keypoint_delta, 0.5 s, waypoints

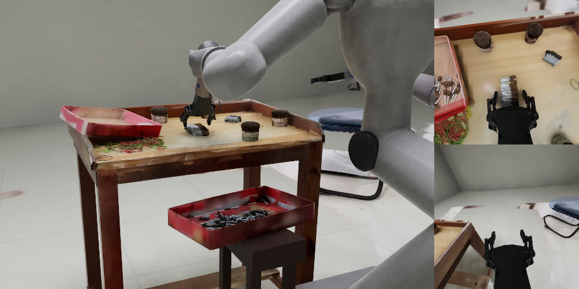R 396 228 1783, -54 25 80, 83 4 55, 70. L -61 310 1432, -19 79 58, 95 0 30, 70. Camera 348, 0 26 97, 100 0 0

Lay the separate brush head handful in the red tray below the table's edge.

L513470536543501486525499530
